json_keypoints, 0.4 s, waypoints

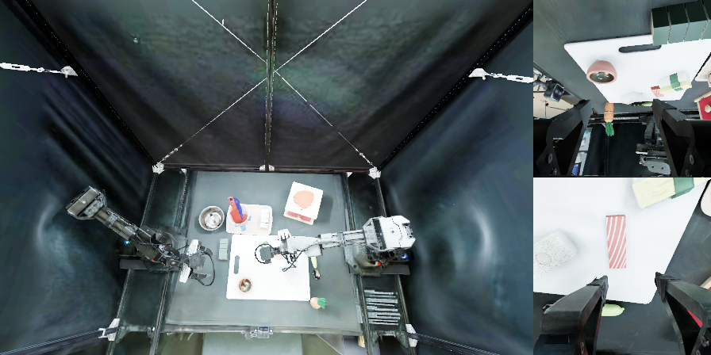R -9 -93 91, 7 1 -100, 97 25 7, 45. L -82 216 145, -12 -70 -70, 99 -17 0, 62. Camera -169 8 1127, 44 -1 -90, 2 -100 2
{"right": {"points": [-17.0, -94.6, 210.5, -40.1, -101.3, 88.5, 23.0, -85.1, 93.1]}, "left": {"points": [-67.5, 299.9, 229.9, -41.5, 209.0, 145.4, -122.0, 222.8, 145.3]}}

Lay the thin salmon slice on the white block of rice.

{"right": {"points": [-18.3, -85.6, 194.4, -49.6, -96.2, 74.4, 14.3, -79.6, 74.4]}, "left": {"points": [-67.5, 299.9, 230.0, -41.1, 208.9, 145.6, -122.4, 222.8, 145.5]}}
